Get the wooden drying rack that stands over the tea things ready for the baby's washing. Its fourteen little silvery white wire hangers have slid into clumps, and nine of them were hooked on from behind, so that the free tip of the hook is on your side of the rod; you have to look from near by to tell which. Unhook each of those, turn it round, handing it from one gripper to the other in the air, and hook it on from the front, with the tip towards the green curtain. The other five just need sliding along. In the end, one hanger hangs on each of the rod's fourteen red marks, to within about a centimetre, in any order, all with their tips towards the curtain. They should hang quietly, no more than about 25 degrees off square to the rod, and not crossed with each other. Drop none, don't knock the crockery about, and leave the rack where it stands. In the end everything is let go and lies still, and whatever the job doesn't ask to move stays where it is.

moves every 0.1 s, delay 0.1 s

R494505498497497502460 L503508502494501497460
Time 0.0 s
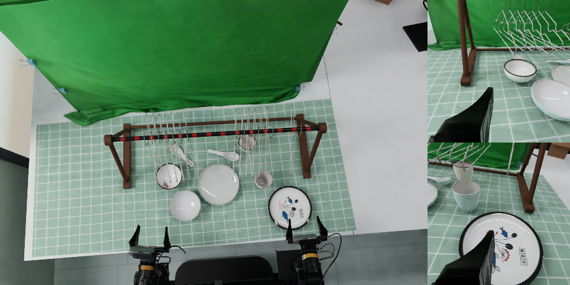C576 R587850259499538593598483508100 L441844254507524597600498493100

R489509495494493503460 L507516504488503494460
R480513495490490507460 L511525505483504495460
R476514497488489509460 L514527506482506496460
R477507502485489501462 L515515509482506499462
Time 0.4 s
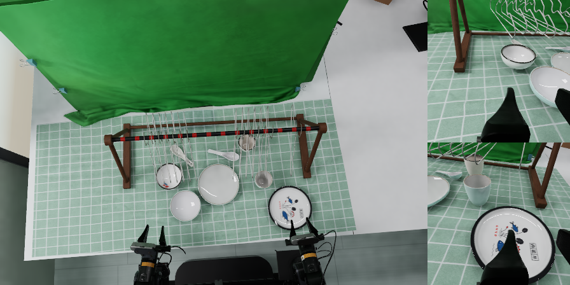C576 R582853258489544589598489517045 L444852255511539592599494490045

R479501506484489493479 L516504512482506500479
R479480515490491491494 L518481518488505500494
R477464521496493493500 L521467522492504499500
R476449527503498499500 L523449527500504500500
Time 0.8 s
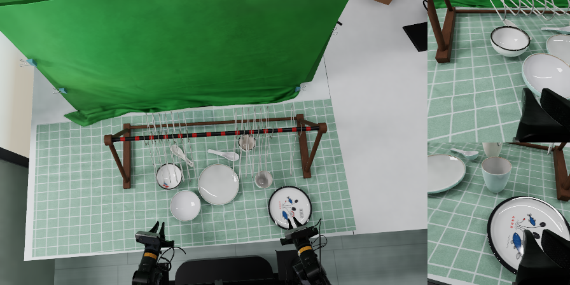C576 R574851261481560578594489532015 L450850260519555581598491483016

R483458521505502501500 L515462519
R484451525509506505500 L515454522506501502500
R483441530512509507500 L516445526509501502500
R479428535515510510500 L519430532513501502500
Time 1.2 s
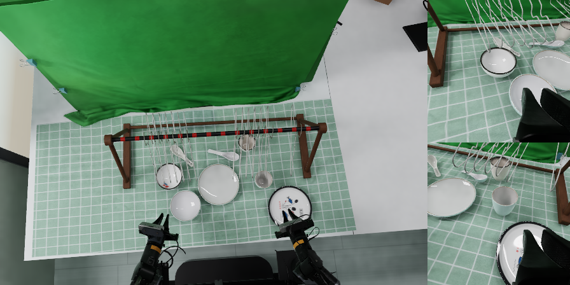C576 R568838267480555581595490530015 L455837266521552583598493480016

R480430533515510511500 L517431530514500502500
R484437529515510510500 L515440526513499501500
R489454521511508507500 L510458519509498501500
R494467515508507505500 L506471514506498500500
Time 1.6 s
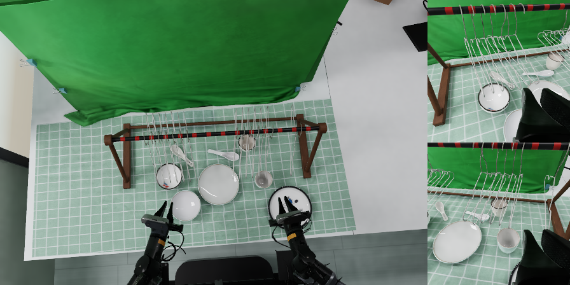C576 R560815278482537591598500519015 L461813276521538590597499478016

R499482509505504502500 L503486508503499500500
R501490505503503500500 L501494504
R501495503 L501498502
R501496503 L501498502
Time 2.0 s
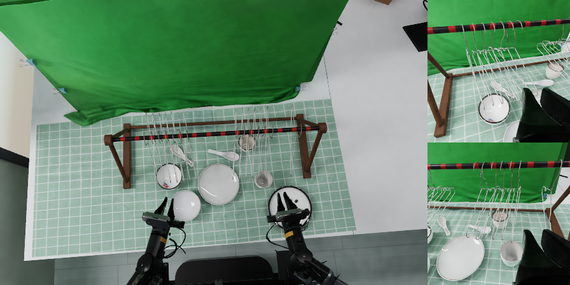C576 R559812280484534593599501517015 L461810277520535591598499478016

R501496502 L501498502
R501495502 L501498502
R501496502 L501499501
R501498501
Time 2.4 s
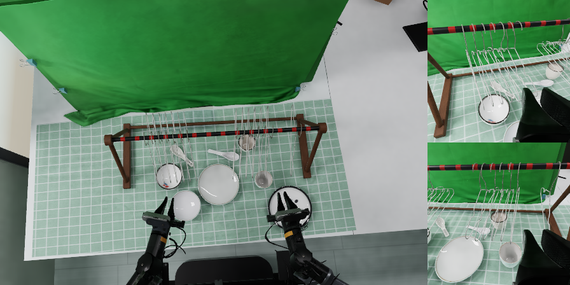C576 R560811280485534593599501516015 L462810278520535591598499478016

hold
hold
hold
hold
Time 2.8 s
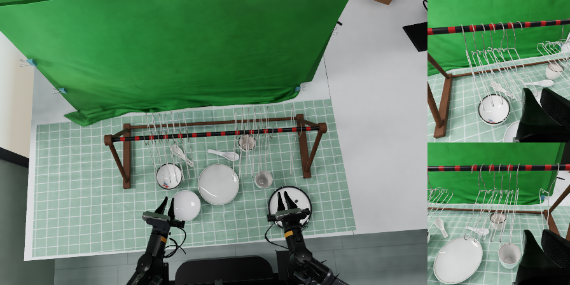C576 R560811280486533593599500515015 L462810278520535591598499478016

R504505506497502499500 L504505507497498501500
R508511512494504497500 L508510513493497502500
R517524528487508495500 L517522527486492502500
R522535539481510495500 L523532539480488503500
R526544550477510497500 L530540550478482502500
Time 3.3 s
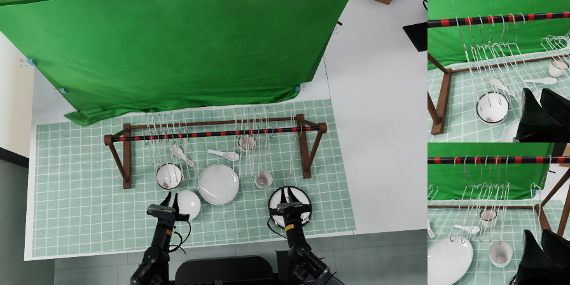C576 R566817288498545589600496504015 L467815286513547587599499485016

R528547556476509500500 L533543554478478501500
R524542553480506503500 L531540549482478499500
R520535548484504505500 L526534542486478498500
R512521534491501505500 L518524528491484498500
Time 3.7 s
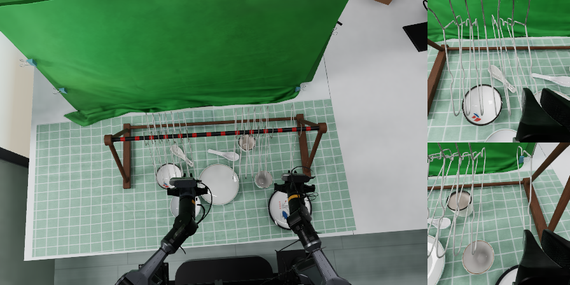C576 R576833305508568573600495494015 L478829305494565576600501508016

R507512524495500504500 L512516517494488498500
R502504513499499503500 L505508506496493499500
R500499508 L501503500498496499500
R498497504502499502500 L500501497
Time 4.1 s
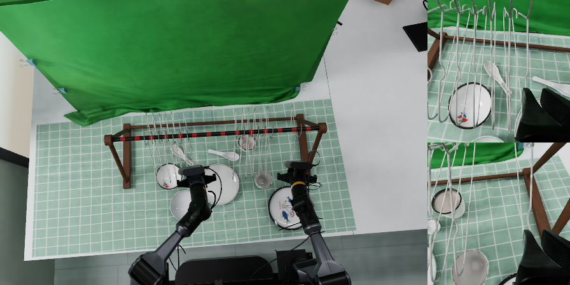C576 R578837310507572569600496494015 L481833310487568572598500517016

R498496504502499502500 L499501497
R498496503502499502500 L500501497
R498496503502499502500 L500500497
R499497502 L500500497
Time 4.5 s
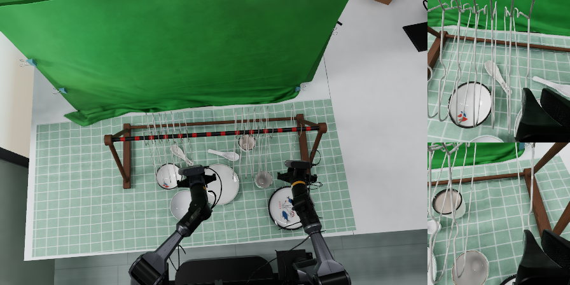C576 R578837311506572569600497494015 L481834310487569571598500518016

R499497502 L500500498
R500498501
hold
hold
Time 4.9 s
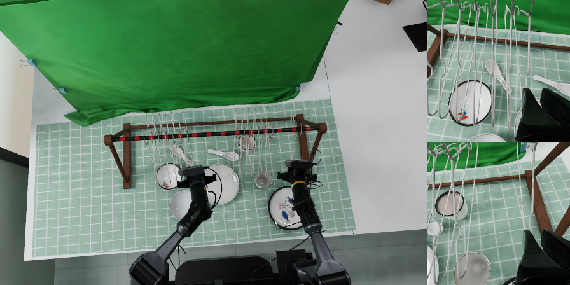C576 R578836311505571570600498495015 L481834309487569571598500518016

hold
R501507508 L498506508
R502514516501501500500 L497514516
R502519520 L496518521
R502519520 L496519523
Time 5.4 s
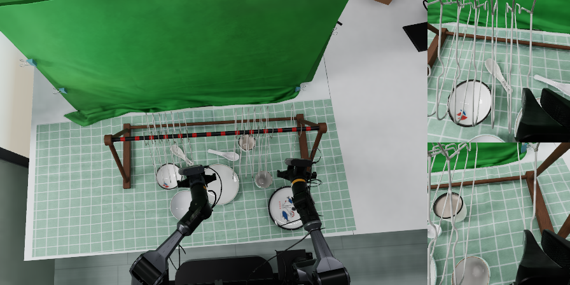C576 R578840315505571570600498494015 L481837311486570570598500519016

R502513514 L498512519
R501508509 L499506514
R501504505 L500502509
R501502503 L499500507
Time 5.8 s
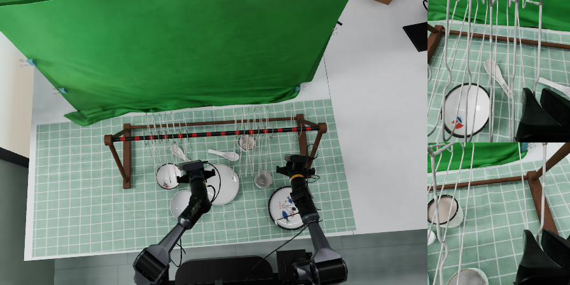C576 R578843318505571570600499494015 L480841315486570570598500520016

R501501501 L499499506
L499499506
R501502501500501500484 L499499506502502500484
R501502501500501500484 L499500506502502500484
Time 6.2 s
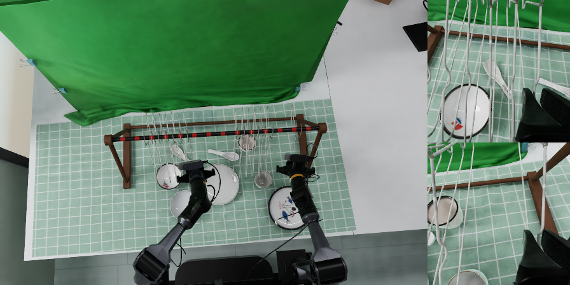C576 R578843319505571571600499494009 L480841315486570570598500519010

L499500504
L500501502
R498499499 L499499500
R496497499 L499495499
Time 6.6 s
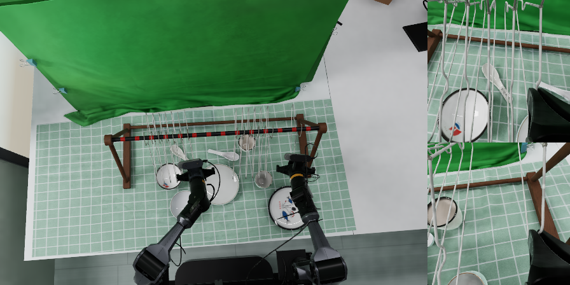C576 R579843319506570571600499493002 L480840317487569571598499518002

R492495499500496500498 L499492499
R489494498500491500498 L500490499
R489496498500489499498 L499491499
R489495499500490500498 L499493498
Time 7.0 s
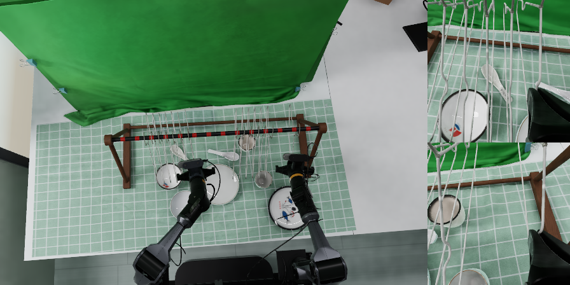C576 R576843319501571570600499499002 L481839317488569572599499517002

R493495499501493499498 L499494498
R496495499501496500498 L498494498
R498496499 L498494498
R499496499 L498495498
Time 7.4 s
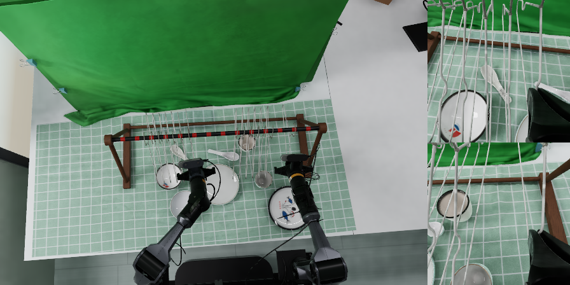C576 R575843319498571570600499505002 L481839317488569571599500517002

R499496499 L498495498
R499496499 L499496499
R499496499 L500498500
R500497499
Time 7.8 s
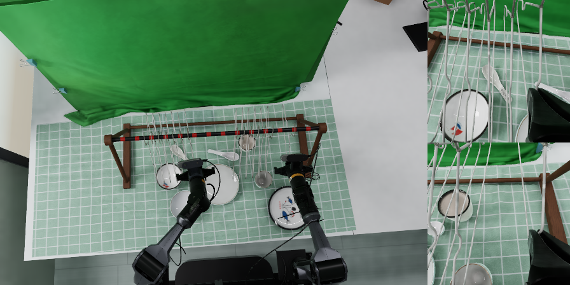C576 R575842319497571570600499505002 L481838317488569571598499518002

hold
hold
hold
hold
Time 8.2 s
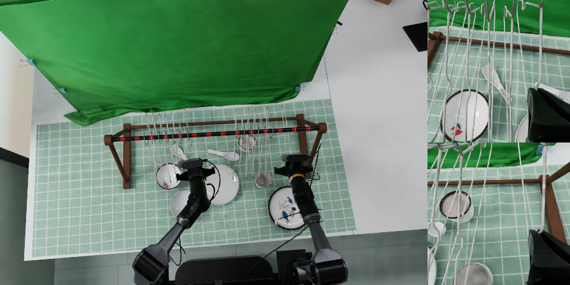C576 R574842319497571571600499506002 L481838317488569571598499518002

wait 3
R500503500 L501495503498500501498
R499507499 L502490506497501502498
R499506499 L502490511494502504498
R499504500 L502494514492503506498
R499502501 L502506514491504509498
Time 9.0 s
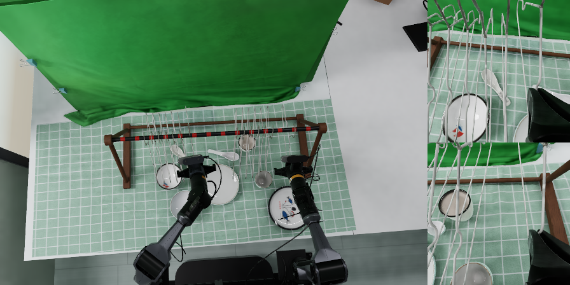C576 R574843318497571571600499505002 L481833319487571570599501517002

R499502501 L502516512491505512498
R499502500499500499514 L502524505493506513498
R499502500499500499513 L502527499495506513498
R500497495499500499509 L502526493498506512498
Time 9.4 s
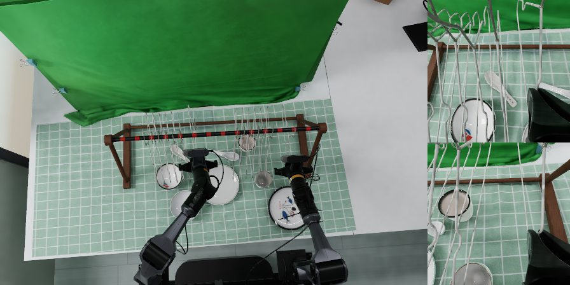C576 R575843318497570571600499505009 L482837322482575564598514511002

R500492489 L503525489500506512498
R500479483502501503500 L505522484502507510498
R501469479505503507500 L508517482503508507498
R494464472507499507500 L508509479504509503498
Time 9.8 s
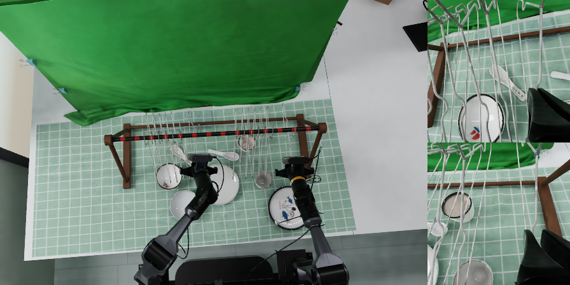C576 R575836315496567574600502504014 L481846317476573564596528504002

R488461467508494505500 L508503478504510500498
R475470456504479495500 L509498475503510495498
R464480448501467486500 L511495474502510492498
R457492444499457478512 L512491469501511488498
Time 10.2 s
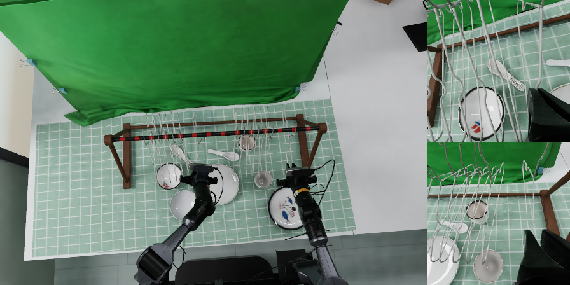C576 R570824306486560579599502516014 L482846310482571568596527497002

R455499442499452475512 L513488465499512485498
R455503443501450475506 L509481453499520485498
R456504444503448477500 L504476443499527487498
R458504445506447480500 L493472441505536498498
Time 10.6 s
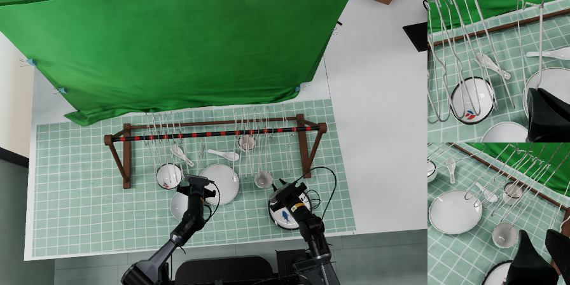C576 R555821287462566565570474567026 L484838295508572569597511477002

R459503445508446483500 L484470444512541507498
R460501446510446487500 L484472453518541515498
R462500448511447490500 L488473460522540517498
R470500458509458494500 L501480467519538515498
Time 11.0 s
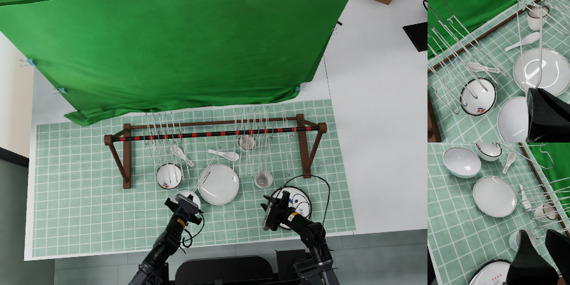C576 R543821272442568544517457589026 L477828278531565569576527441002

R477499467507468497500 L512486470516536512498
R486499479503482499500 L524495473511538509498
R492500487501490500500 L531501474507539508498
R495500491499495501500 L533507477504538507498
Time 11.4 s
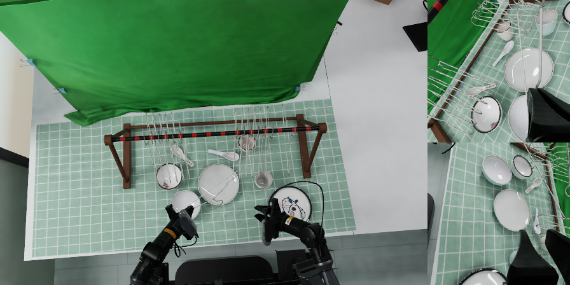C576 R539821266435568534493450586026 L482825268551561561542544421002

R496500493498497501500 L534509480503537505498
R496501493497498501500 L527506489503527502498
R497501493497498501500 L520505494502519500498
R497500494498498501500 L512503498501510499498
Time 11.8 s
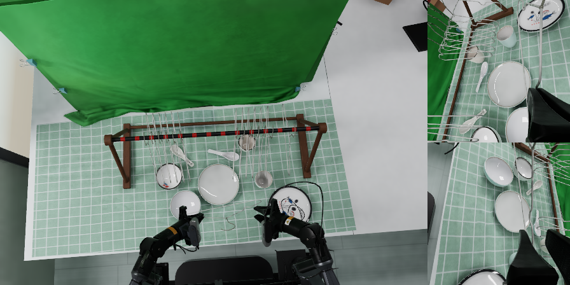C576 R538821265434568532492450586026 L491827263566562543510549414002

R498500496 L506501500500504499498
R499500498 L503501501
L502502502
L502502501
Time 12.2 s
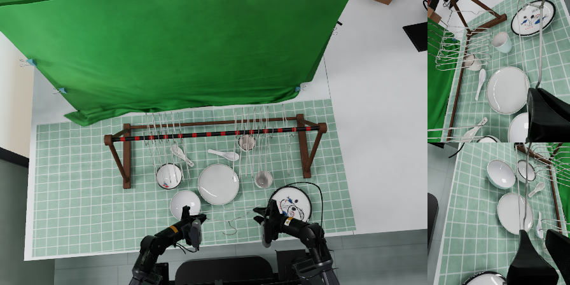C576 R538821264433567531491452587026 L492827262568561541506551414002

L502502501
L502502501
hold
hold
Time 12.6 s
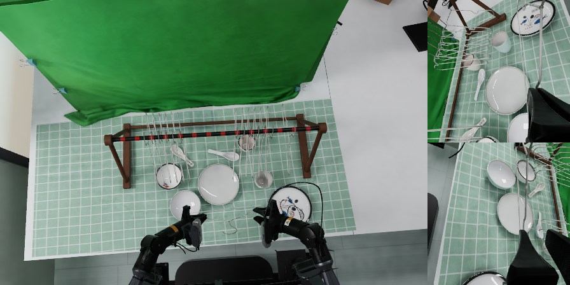C576 R538821264433567531491451587026 L492827262568562540506550413002

hold
hold
R493508503
R485516505501501500500
R481520510
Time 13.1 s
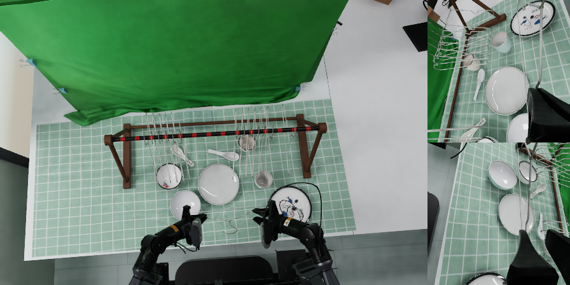C576 R536822263432567530490451587026 L492827262568562540507549413002

R482520515501503500500
R488516514500503500500
R493511511500503500500
R497505508
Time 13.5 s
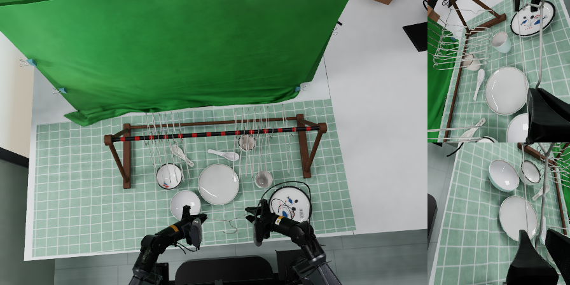C576 R531828265433567530490451587026 L492827262568562540507549413002

R498502506
R499502506
R500502505
R500502505500502500474
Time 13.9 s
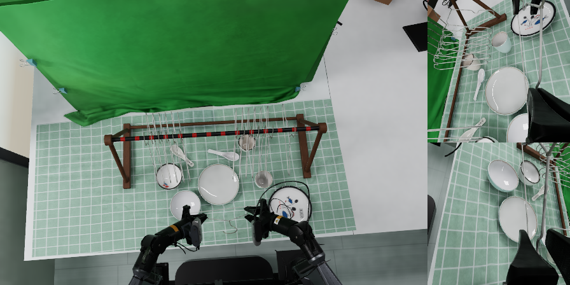C576 R530828266433567531490451586026 L492827263568561540507549413002

R500501504500502500474
R500501503500501500488
R500501502
R500501502
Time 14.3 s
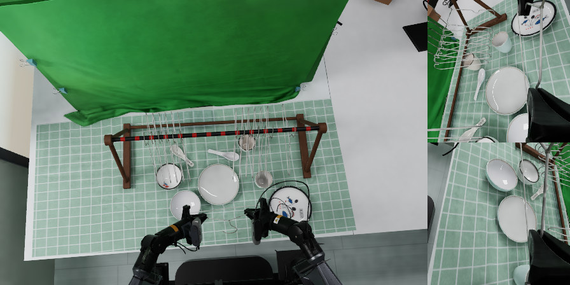C576 R530828267433567532491451587002 L492827263568562541507549413002

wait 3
L499499499500500500525
L499499499500500500525
L500499499500500500516
R500498498
R500498498 L494494496
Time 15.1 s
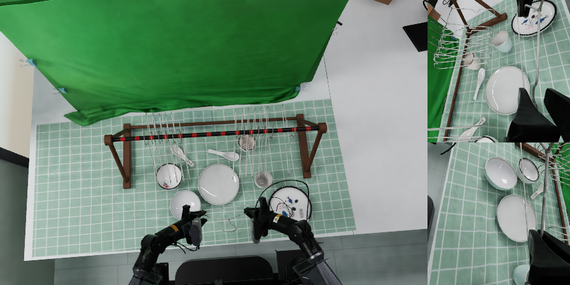C576 R530829267433567532492451587002 L492827263568562541508549413025

R500499498 L488489492
R500499498 L480484488499500500500
L475481486498499501500
L474487498493491503500
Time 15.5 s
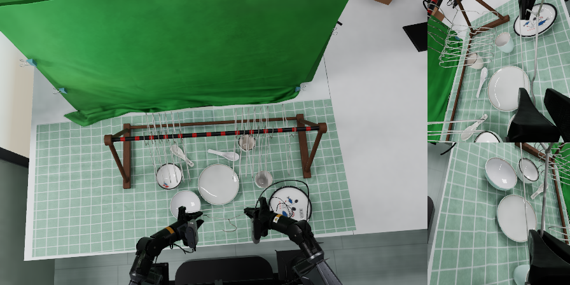C576 R530829267433567532492451587002 L487822261568560542510549413025

L476494510488483504500
R508498499499503499498 L477506531482468503500
R516497500498507499498 L479514544478458502500
R536495500496517497498 L483520554479452500489
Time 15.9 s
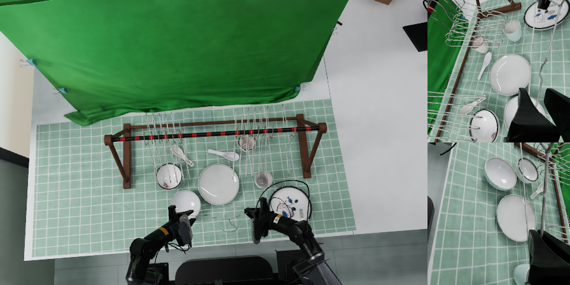C576 R532828267434567533494451587002 L480820267554569548534534412025

R553493501495526496498 L485520557482449498489
R572490500495538496498 L488520557487448496494
R583488500496545496498 L490516556491448494500
R585487502497549497498 L492514555497447491500
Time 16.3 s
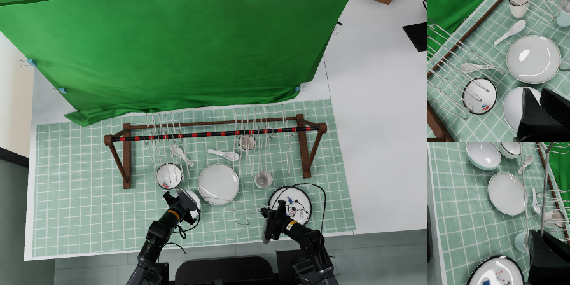C576 R552824267452571552524454585002 L476828285525580555579517441015

R584487504499550497498 L494512554502447490500
R580486508502549498498 L496510551508449489500
R577483511505548498498 L496508549512451488500
R568485515505543498498 L496506537512463491500
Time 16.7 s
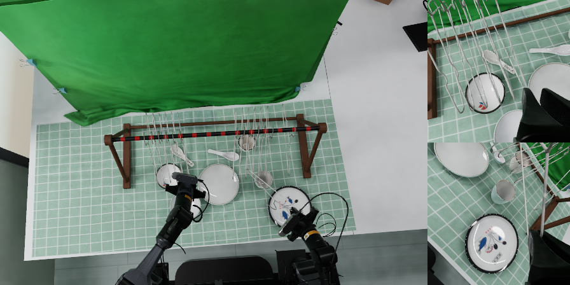C576 R574821267483572567560453565002 L476832300502577564599507489015

R560487518505539499498 L496503527511473494500
R544494525502531501498 L497500515507486498500
R530501532500525504498 L498499508504494501500
R513510551498520511498 L498499503502498502500
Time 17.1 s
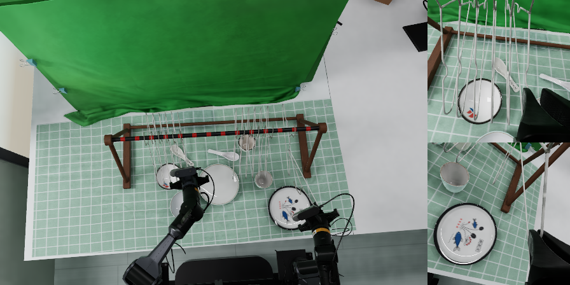C576 R591819272512571569581453534002 L475833308488571570598498519015

R502516566499516517498 L498500502501500503500
R494520578500513522498 L499500501500500503500
R488521582501511525498 L499500501500501503500
R487519574502509522498 L499500501500501503500
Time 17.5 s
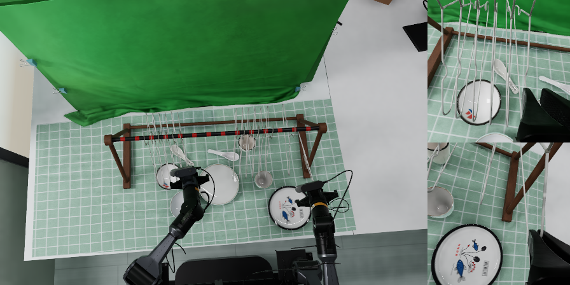C576 R592829295510578561595474519002 L475833308487570570598498520015

R489515564503508519498
R493512549504506514498
R496509538504505510498
R497509530504504508498
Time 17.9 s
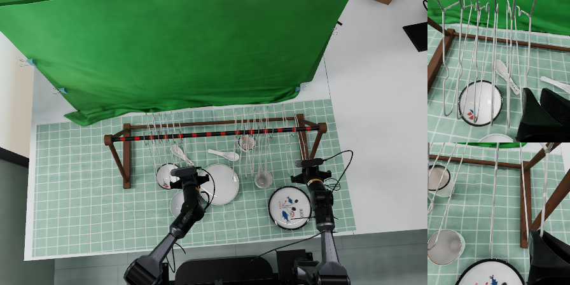C576 R588836311500579561599491511002 L475833309486570571598499520015

R498509527504504506498
R499509523504503505498
R500509519504503504498
R501507513502502503498
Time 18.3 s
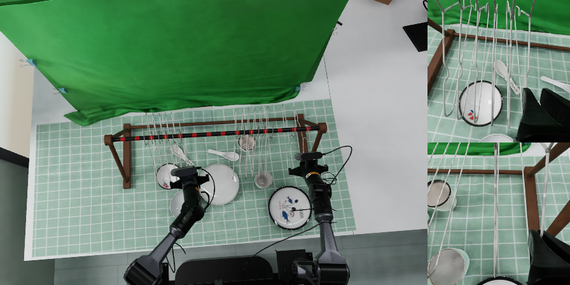C576 R587839317498578563600497508002 L475833309486570571598500519015

R502503509
R503500506
R503498505
R503498505
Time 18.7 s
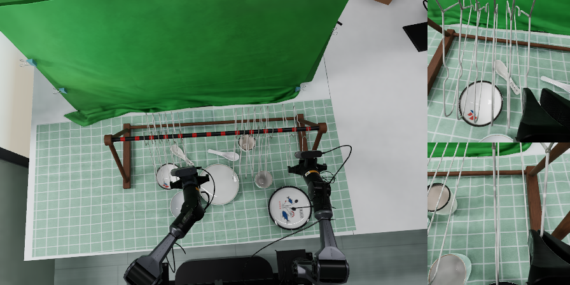C576 R587840318497578563600499507002 L475833309486570571598500519015

R503498505
R502498505
R501498503
R501498502
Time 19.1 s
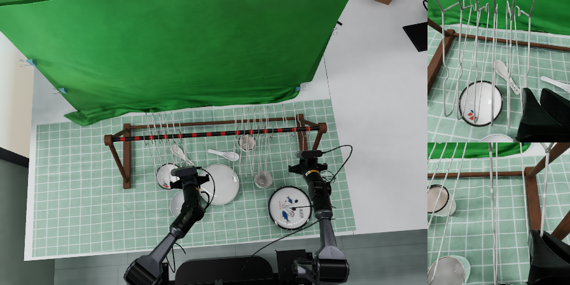C576 R587841319497577564600499506002 L475833309486570571598500519015

R500498501
hold
hold
hold
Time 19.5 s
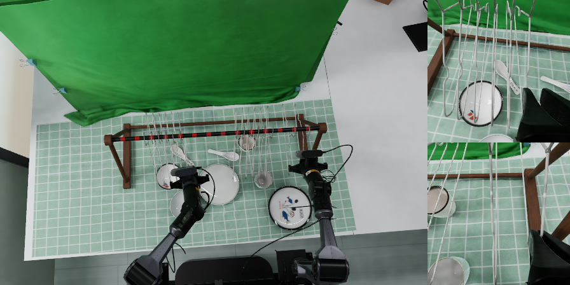C576 R588840319497577564600499506002 L475833309486570571598500519015

hold
R499504500 L498508508
R499508499 L497515517
R499508499 L495519521
R499508497 L495518523502501499500
R499507497 L497511518
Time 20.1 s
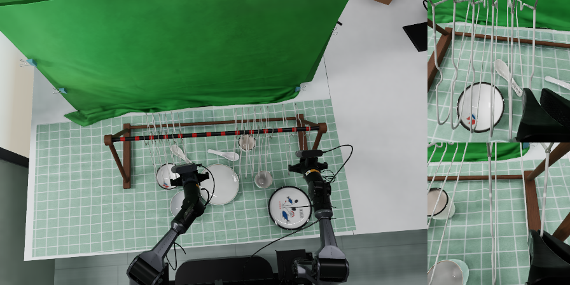C576 R588840320497576565600498506002 L474838312485571569598502519015

R499506497 L498506512
R499506497499500500514 L498504506
R499506497499500500513 L498502504
R500499492499500500509 L498502502
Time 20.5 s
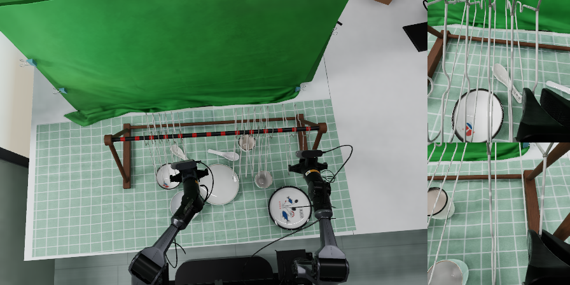C576 R588841320497576565600498506014 L474840316486569571598501518015

R500493488 L498502502
R499480483501502502500 L499502502500500499485
R497470478502504505500 L498502502500500499485
R489470478503505507500 L499502501
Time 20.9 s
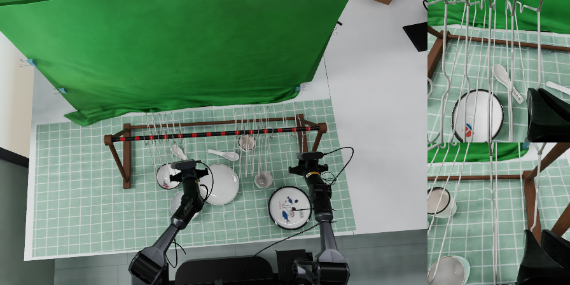C576 R588837317497575567600499505014 L474840316487569571598501518003

R481474479502506508500
R465486482500505506500 L499498500
R455496484498505503500 L499495499
R444506488497505499500 L499492499
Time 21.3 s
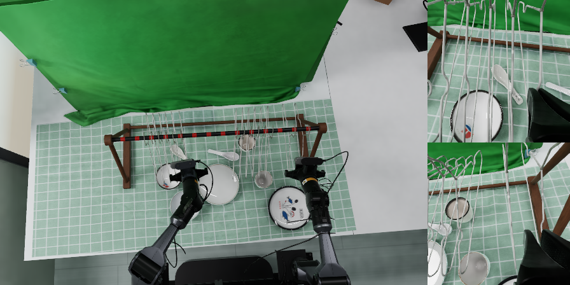C576 R577829312495572569600507500014 L474840316487569571598500518002

R440512491498505496500 L499490499
R447514495500505494500 L499491499
R456513499502506493500 L499491499
R472507501503505494500 L498492500
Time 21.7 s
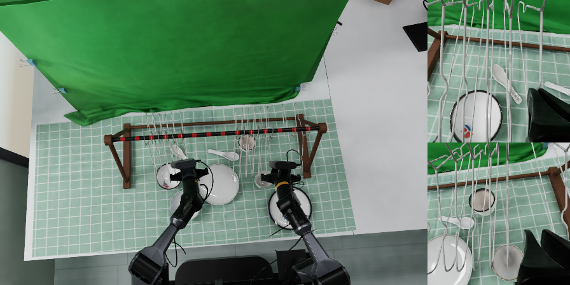C576 R558833309499573568600504497014 L474840316488570571599500517002

R484503502503505496500 L498492500
R494500502502503497500 L499492500
R500498502501503498500 L499492499
R503498501501502498500 L499494499
